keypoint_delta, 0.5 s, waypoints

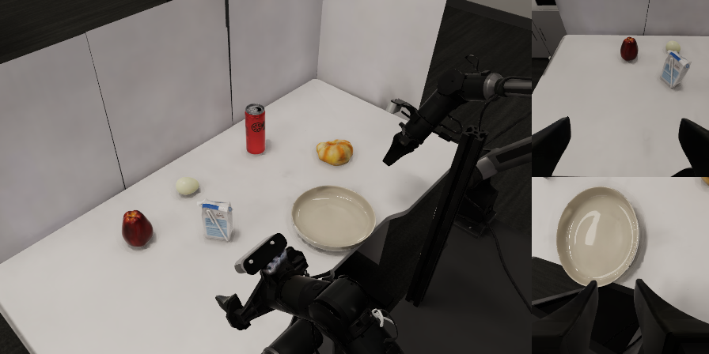R 298 747 878, -55 82 -15, 46 44 77, 32. L -33 668 470, -59 56 57, 69 -1 73, 100. Camera 909, 0 68 74, 100 0 0

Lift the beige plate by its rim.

R434595484541534514573522474
